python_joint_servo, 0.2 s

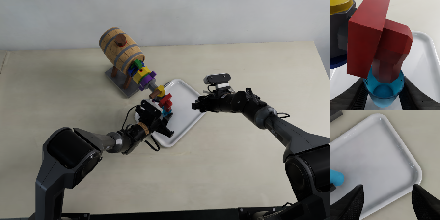R joints 15 103 -57 34 21 -25, 397 -155 109, 48 33 -82, 25 -94 -23, 58. L joints -37 125 -51 6 -40 -5, 385 -14 53, 66 -59 -46, -66 -75 1, 38. Camera 2 -4 857, 44 -1 -90, -3 -100 0
right.servo_j([0.256, 1.797, -0.997, 0.585, 0.364, -0.438])
right.gripper.move(0.058)
left.servo_j([-0.643, 2.174, -0.885, 0.111, -0.705, -0.089])
left.gripper.move(0.038)

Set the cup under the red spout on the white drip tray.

left.servo_j([-0.644, 2.195, -0.904, 0.109, -0.687, -0.088])
left.gripper.move(0.023)
